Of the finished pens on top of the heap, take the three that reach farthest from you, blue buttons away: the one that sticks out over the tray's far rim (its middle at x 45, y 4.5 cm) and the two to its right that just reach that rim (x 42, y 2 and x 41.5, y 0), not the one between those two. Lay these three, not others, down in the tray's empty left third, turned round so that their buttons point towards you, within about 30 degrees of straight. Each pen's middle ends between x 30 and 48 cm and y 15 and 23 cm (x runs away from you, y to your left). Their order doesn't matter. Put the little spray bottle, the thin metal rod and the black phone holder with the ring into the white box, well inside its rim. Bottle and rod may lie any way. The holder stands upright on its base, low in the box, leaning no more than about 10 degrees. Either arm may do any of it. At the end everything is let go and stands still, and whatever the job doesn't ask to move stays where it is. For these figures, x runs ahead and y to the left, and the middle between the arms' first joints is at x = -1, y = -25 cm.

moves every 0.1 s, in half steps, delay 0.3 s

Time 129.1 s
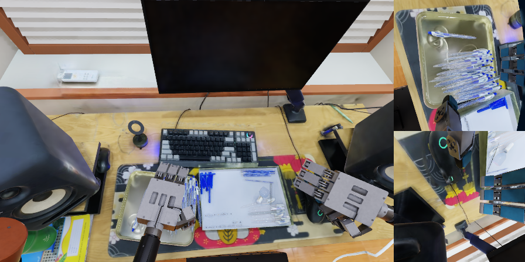C560 R604658285521588542553526419041e694643203 L492666273494598481466515593133e416601231

L507500522500500508500e514518499
L506504508e499530484
L498508500
hold
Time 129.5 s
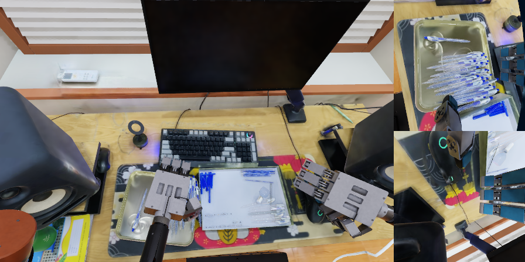C560 R604658285521588542553526419041e694643203 L493666278485597480464514592133e420600234

hold
hold
hold
L500502498
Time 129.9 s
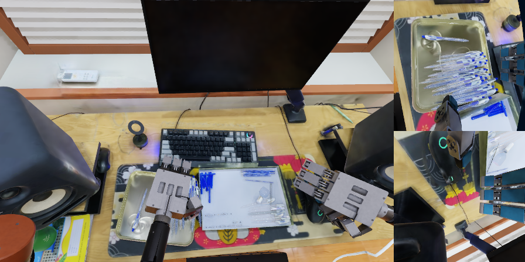C560 R604658285521588542553526419041e694643203 L493667279485597480463514592133e420603232

L502504498
L500504498
L500502496500500498500
L500502496e493514488
L500504496e495516488
L500506496
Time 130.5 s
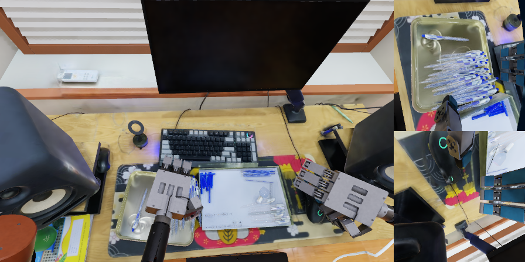C560 R604658285521588542553526419041e694643203 L494667279485597480463514592133e420604232

L500504498
L500504498
L500504498
L500504498
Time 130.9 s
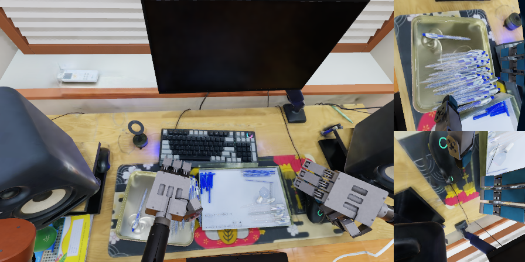C560 R604658285521588542553526419041e694643203 L494668278486597480463514592133e419606230

L500504498
hold
L500502500
L500502502
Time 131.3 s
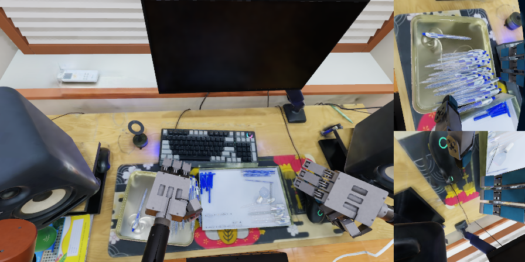C560 R604658285521588542553526419041e694643203 L494669278486597480463514592133e419606230

L500502504e496508492
L500502504e496508492
hold
hold
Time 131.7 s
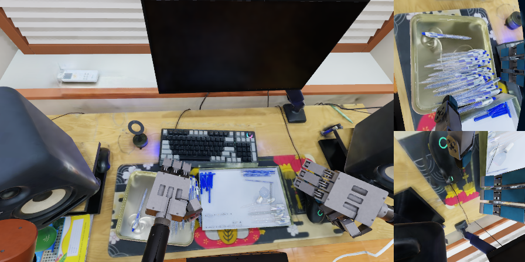C560 R604658285521588542553526419041e694643203 L494669278486597480464514592134e419607230

hold
hold
L502498502
L502496500
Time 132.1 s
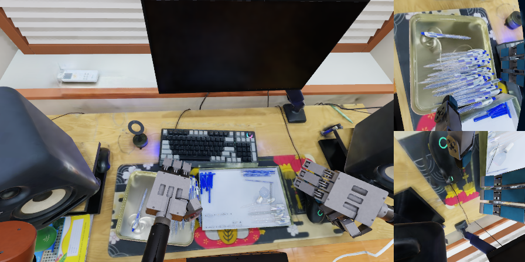C560 R604658285521588542553526419041e694643203 L494669278486597480464514592134e419608229

L502496500
L502496500
L502494500
L500496500
L500498498
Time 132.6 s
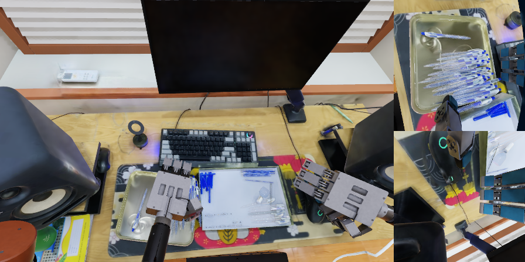C560 R604658285521588542553526419041e694643203 L494669278486597480463514592134e419607229

L502500498
L502502496
L502502496
L500504498
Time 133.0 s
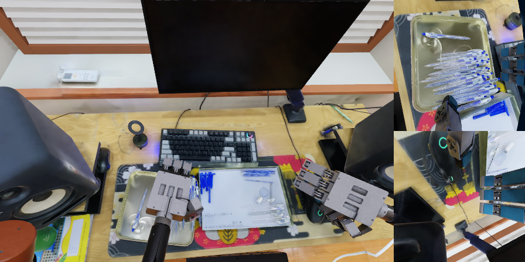C560 R604658285521588542553526419041e694643203 L494668278486597480463514592134e419607229

L500504500
hold
L500504500e496510492
L500506498e496510492
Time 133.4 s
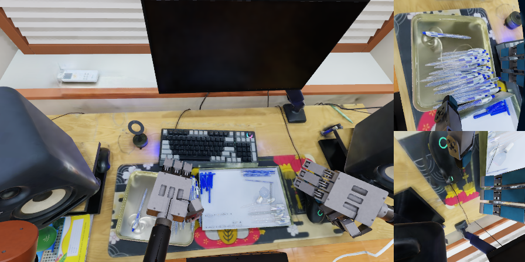C560 R604658285521588542553526419041e694643203 L494668278486597480463514592134e420608229

hold
hold
hold
hold
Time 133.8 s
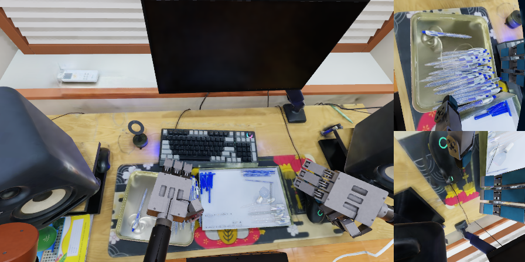C560 R604658285521588542553526419041e694643203 L494669277486597480463514592134e420609228

L500490502
L500482504
L507470516494496500479
L513462525488492499479
L521460529484488499476
L523464533482486499474
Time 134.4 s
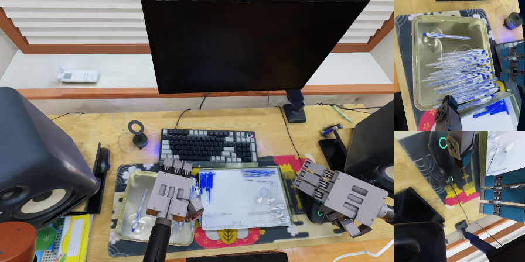C560 R604658285521588542553526419041e694643203 L494668278486597480464514592134e419608229

L521474527478482499494e597644434
L520494511470476495492e637634434
L520504501468476495495
L520506501472478495500
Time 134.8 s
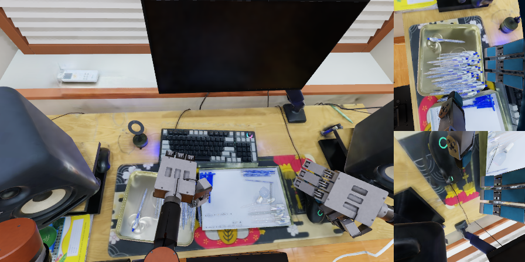C560 R604658285521588542553526419041e694643203 L498659285486593466455525586080e430612231

L512506503486488497500e567516487
L506508500e535518480
L502506498
hold
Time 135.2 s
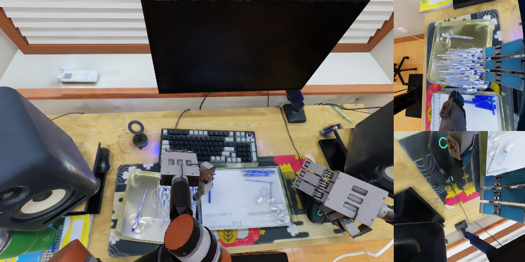C560 R604658285521588542553526419041e694643203 L501659286494584446443541571070e454628223

hold
hold
L496500492500504506500
L493500486497508512500
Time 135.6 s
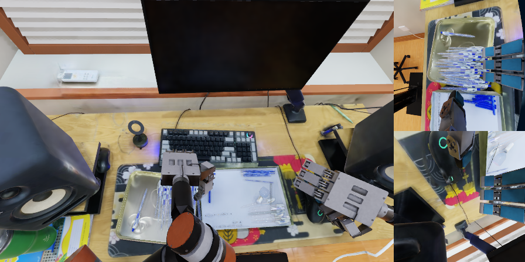C560 R604658285521588542553526419041e694643203 L501660286495584445442542570070e458630221

L495500484497508512500e525512483
L497502482500506510500e533518473
L501506486
L500506496
Le513508487
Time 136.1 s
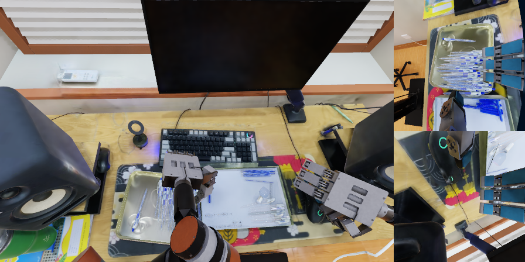C560 R604658285521588542553526419041e694643203 L500660283485582445443538573070e460631219

Le515508489
hold
hold
hold
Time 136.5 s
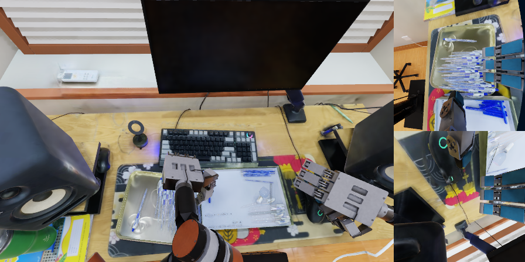C560 R604658285521588542553526419041e694643203 L499661282484582445443537573070e463633217

hold
hold
L500502500
L500504500
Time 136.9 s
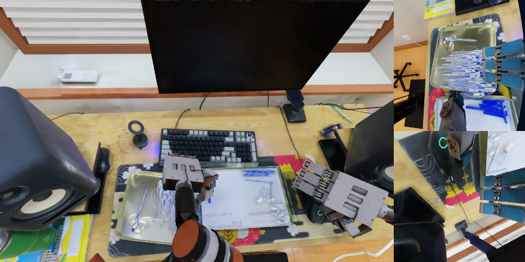C560 R604658285521588542553526419041e694643203 L500661282484582445443538573070e463633216

hold
L500504500e519508483
L500504500e523510481
L502506498
L502504500
L500504500
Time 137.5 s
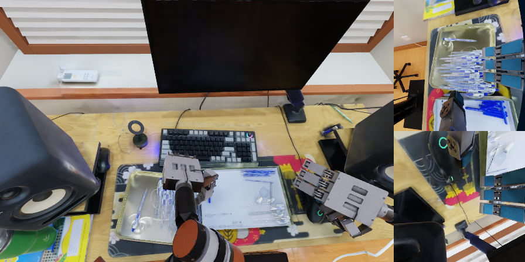C560 R604658285521588542553526419041e694643203 L500661282484582445443537573070e465634214

hold
L500504500e513506489
L500504500e513506487
L502506498
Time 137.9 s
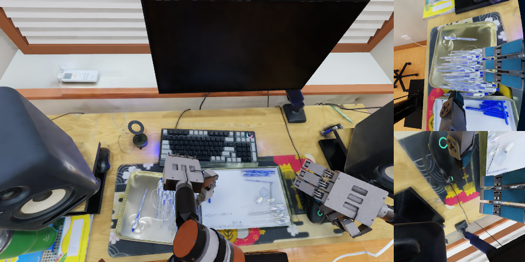C560 R604658285521588542553526419041e694643203 L500662282484582445443538573070e466635213

L500504500
hold
hold
hold
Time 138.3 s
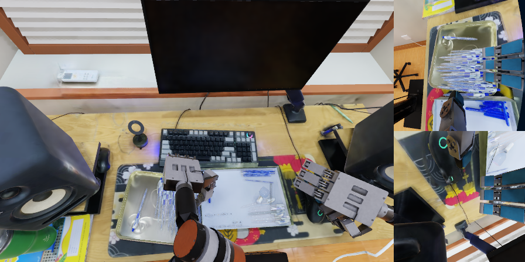C560 R604658285521588542553526419041e694643203 L500663282484582445443538573070e468635212

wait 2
L500502500
L500504500
hold
L500504500
hold
L500500500
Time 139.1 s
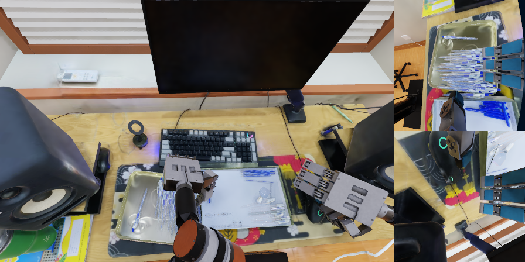C560 R604658285521588542553526419041e694643203 L500663282484582445443538573070e468635212

hold
hold
hold
hold
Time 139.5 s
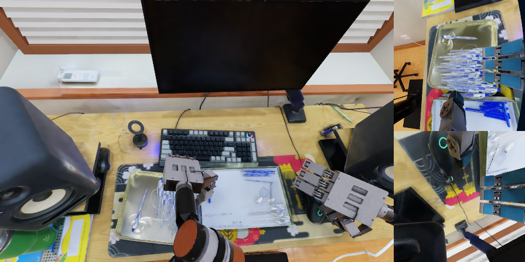C560 R604658285521588542553526419041e694643203 L500664282485582445443538573069e468635212

L500500502
L500500504
L500500504
L500500504
L502500506
L502500506
L500500504
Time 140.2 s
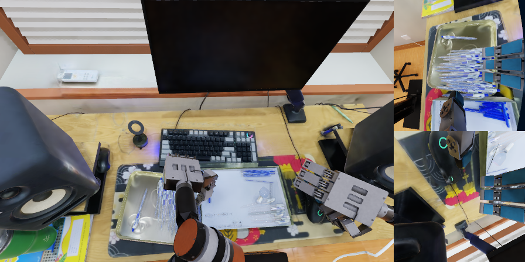C560 R604658285521588542553526419041e694643203 L500664283484582445443538573069e468635212

L500500504
Le510500494
L500500504e512500495
L500500504
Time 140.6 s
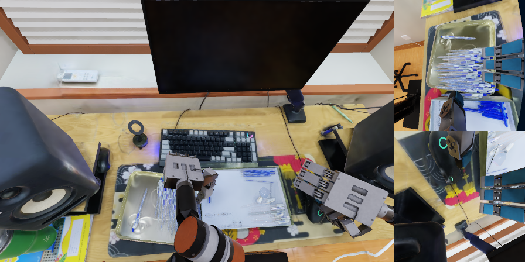C560 R604658285521588542553526419041e694643203 L500664283484582445443538573069e468635212

L500500506
L500500506
L500500504
L500500504
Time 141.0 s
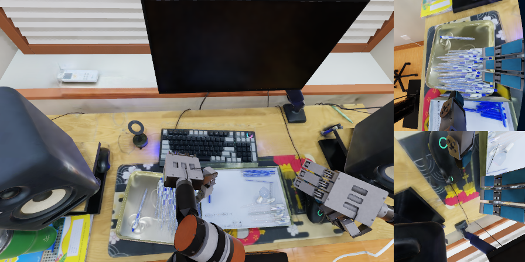C560 R604658285521588542553526419041e694643203 L500664284484582445443538573069e469635212

L500498504
L502498504
L502500506
L500500506
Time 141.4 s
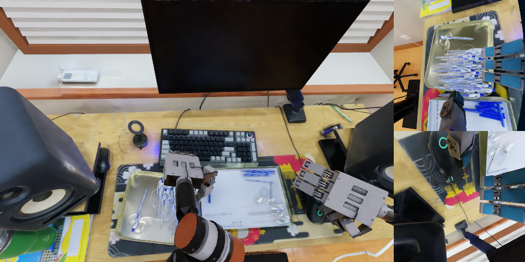C560 R604658285521588542553526419041e694643203 L500664285484582445443538573069e469635212

L500500504
hold
hold
hold
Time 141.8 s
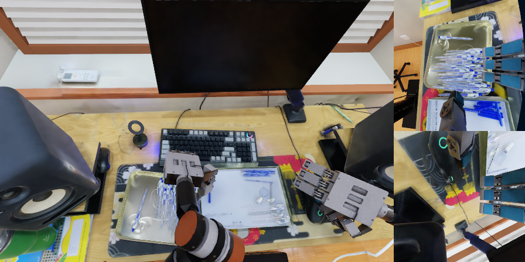C560 R604658285521588542553526419041e694643203 L500664286484582445443538573069e469634213

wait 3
L500492500
L500484500
L500488494
L501496486
L501502482
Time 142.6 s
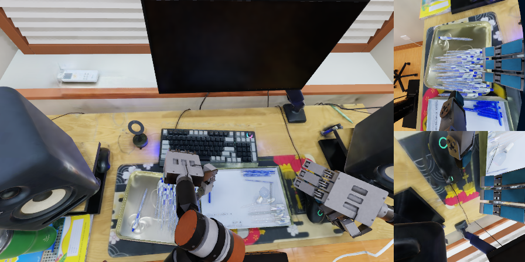C560 R604658285521588542553526419041e694643203 L500663286484582445443538573069e470634213

L501502482
L500508490
L500514496
L500512498
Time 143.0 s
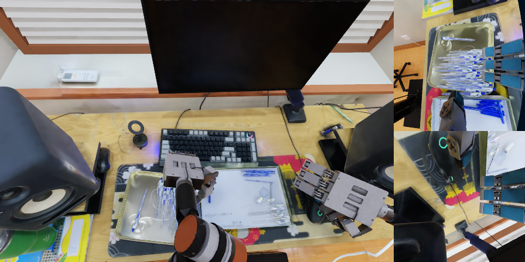C560 R604658285521588542553526419041e694643203 L500662283485582445443538573069e470635212

L500508500
L500504504
L498502508
L500500510
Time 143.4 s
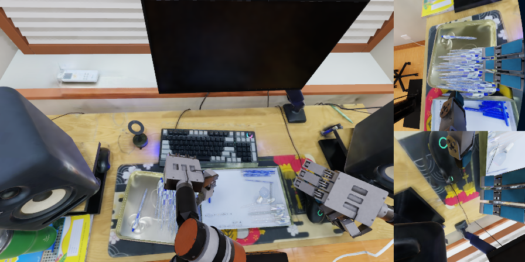C560 R604658285521588542553526419041e694643203 L500664283485582445443538573069e469635211

L499500512
L499500512
L500500510
L500498510
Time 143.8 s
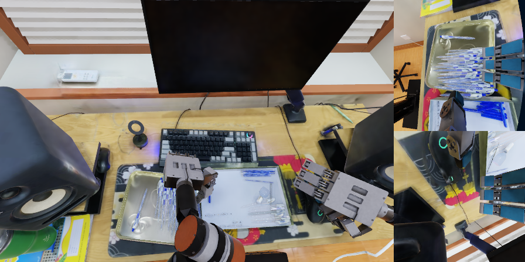C560 R604658285521588542553526419041e694643203 L500664284484582445443538573069e469635212

L499498512
L499500512
L500500510
L500500506
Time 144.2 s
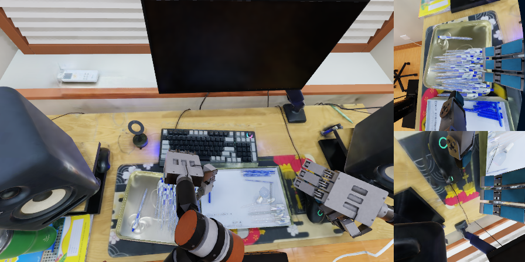C560 R604658285521588542553526419041e694643203 L500664287484582445443538573069e469634213

hold
hold
hold
L500492500
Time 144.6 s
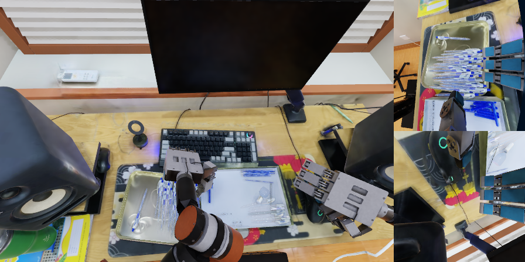C560 R604658285521588542553526419041e694643203 L500664288484582445443538573069e470633214

L500484502
L500488492
L501496478
L501502474
L501502476
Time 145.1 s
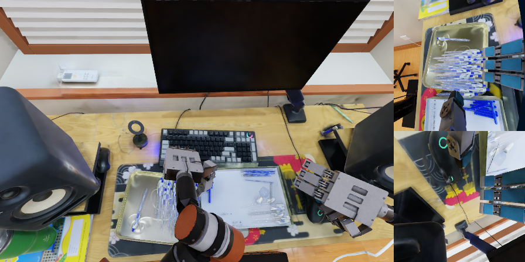C560 R604658285521588542553526419041e694643203 L500662288484582445443538573069e470633215

L501508486
L500514496
L500512498
L500510498
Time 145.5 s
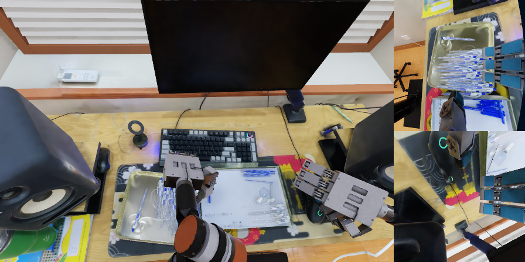C560 R604658285521588542553526419041e694643203 L500662284484582445443538573069e470635212

L500506506
L500502510
L499500512
L499500512
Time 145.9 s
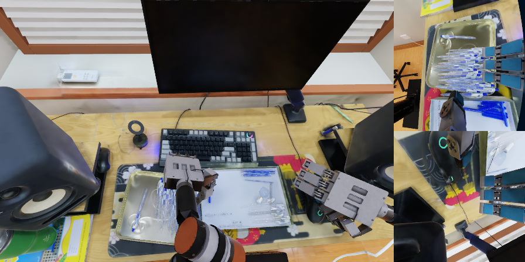C560 R604658285521588542553526419041e694643203 L500664284485582445443538573069e469635211

L499500512
L499498512
L499498512
L499500514
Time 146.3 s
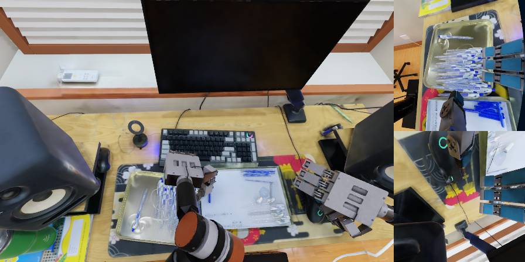C560 R604658285521588542553526419041e694643203 L500665286484582445443538573069e469634213

L499500514
L499500512
L500500506
hold
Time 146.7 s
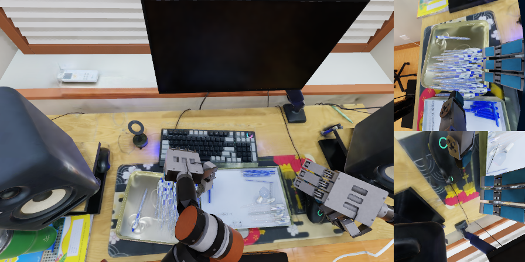C560 R604658285521588542553526419041e694643203 L500665289484582445443538573069e469633214

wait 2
L500488500
L500476502
L510478492500504502500
L519484479500506506500
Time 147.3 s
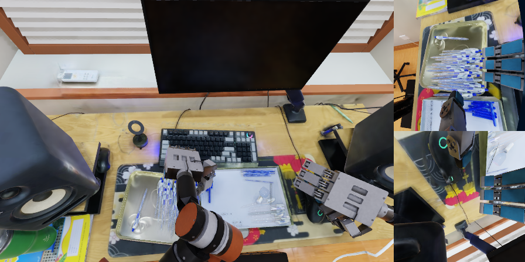C560 R604658285521588542553526419041e694643203 L500664290484582445443538573069e470633215

L523490473500508506500
L525496469500508506500
L519502477500506504500
L513504487500504502500
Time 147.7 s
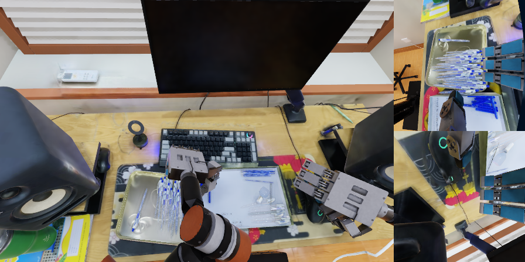C560 R604658285521588542553526419041e694643203 L502660287480581445444537574069e472632216

L504506492
L500508496
L500506500
hold
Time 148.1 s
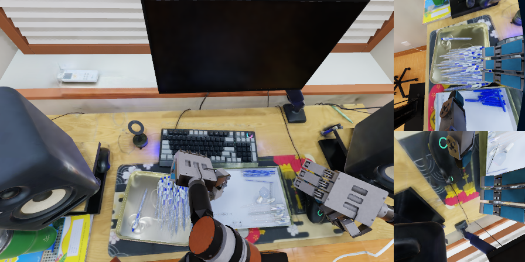C560 R604658285521588542553526419041e694643203 L506660283476581446446535576069e474632214

hold
hold
hold
L500502500
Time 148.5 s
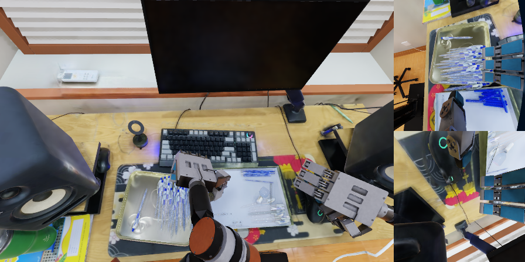C560 R604658285521588542553526419041e694643203 L506661283476581446446535576069e473633213

L500504500
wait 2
L500502498
L500504500
L500506500
L500504500
L500504500
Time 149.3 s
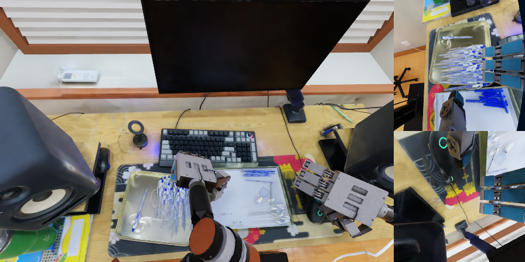C560 R604658285521588542553526419041e694643203 L506662283476581446446535576069e473633213

hold
L500504498
L500504498
L500504500
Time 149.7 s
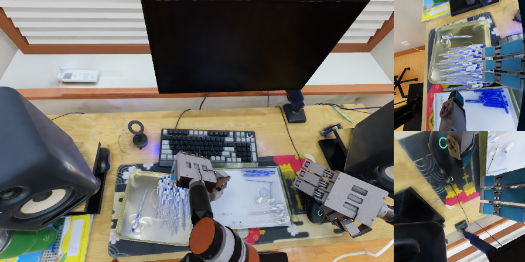C560 R604658285521588542553526419041e694643203 L506662283476581446446535576069e473633213

L500500500
L500500500
L500500500
hold
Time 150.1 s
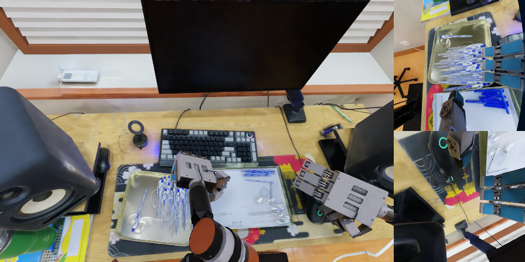C560 R604658285521588542553526419041e694643203 L506663283476581446446535576069e473633213

hold
L500500502
L500502502
L500502508
L501502512
L501502514
L501502514
L501500514
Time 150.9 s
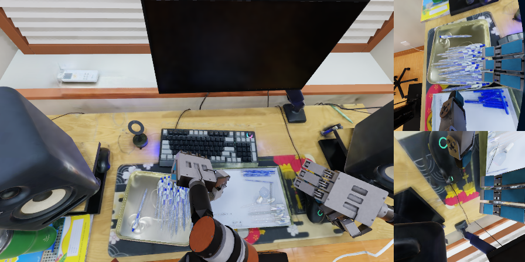C560 R604658285521588542553526419041e694643203 L506663283476581446446535576068e473633213

L501500514
L501500514
L499500512
L500500510
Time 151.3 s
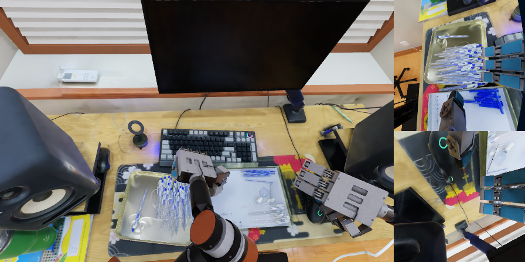C560 R604658285521588542553526419041e694643203 L506664287476581446446535577067e473632215

L502502510
L502502506
L500500502
hold
